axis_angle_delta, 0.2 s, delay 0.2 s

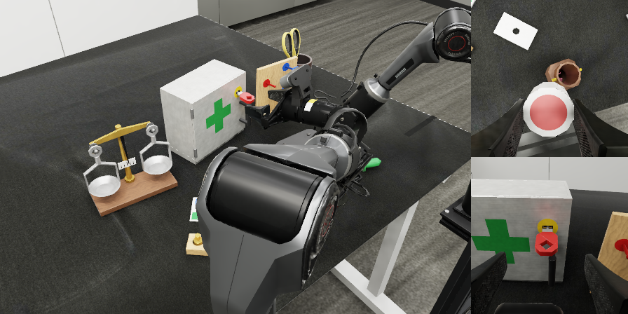R 477 -139 140, 97 17 -20, 17 -99 0, 83. L 174 32 129, 35 -24 -91, -27 -95 15, 46. Camera -143 470 685, 59 -50 -64, -65 -76 -1

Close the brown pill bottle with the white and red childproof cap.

right position: 0.0 0.0 0.0; rotation: 0.40 -0.04 -0.91 0.1; gripper: 8.4
left position: 0.8 -0.8 -1.3; rotation: -0.87 -0.44 0.22 2.6; gripper: 3.5
